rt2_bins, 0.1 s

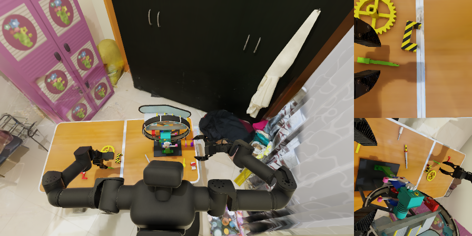R 354 -159 342, 23 76 -60, 88 10 47, 105. L 320 472 89, 7 -10 -99, -100 -6 -6, 44. Camera -142 -42 1521, 52 -1 -85, 2 -100 2

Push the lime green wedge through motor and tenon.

0 123 116 127 144 137 111 0 126 143 127 138 132 121 149
